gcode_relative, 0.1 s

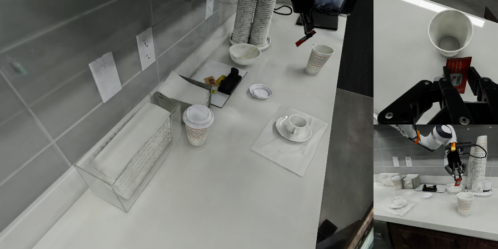R 619 -350 184, -33 -39 -86, -68 73 -7, 28. Camera 271 601 576, 51 -43 -74, -64 -77 1

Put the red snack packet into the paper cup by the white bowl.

G91 G1 X-2.4 Y-3.8 Z0.3 A0.0 B0.7 C0.8 S0.2
